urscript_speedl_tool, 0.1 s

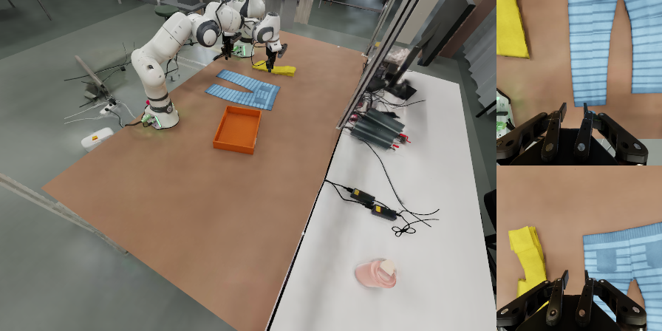R 202 763 1418, 11 99 8, -41 12 -90, 39. L -120 758 1556, -1 100 -1, -49 -1 -87, 40. Camera 877, 4 81 58, 100 -5 0

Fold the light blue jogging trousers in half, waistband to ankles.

speedl(in_tool([0.000, 0.000, 0.000, 0.00, 0.00, 0.00]), a=5) # right
rq_move(138) # right
speedl(in_tool([0.011, -0.006, 0.012, 0.01, 0.00, -0.10]), a=5) # left
rq_move(138) # left
